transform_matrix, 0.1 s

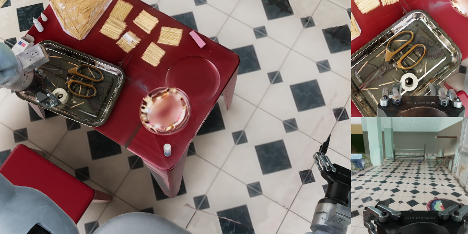R 547 -221 158, 96 11 -24, 12 -99 2, 103. L 284 511 67, 18 -11 -98, -51 -86 1, 58. Camera 122 26 1210, 23 14 -96, 52 -85 0
right matrix: 0.233 0.121 0.965 0.547 0.048 -0.992 0.113 -0.221 0.971 0.020 -0.237 0.158; gripper: 0.103
left matrix: 0.841 -0.512 0.175 0.284 -0.499 -0.859 -0.113 0.511 0.209 0.008 -0.978 0.067; gripper: 0.058

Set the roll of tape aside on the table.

left matrix: 0.842 -0.511 0.173 0.282 -0.498 -0.860 -0.114 0.518 0.207 0.010 -0.978 0.062
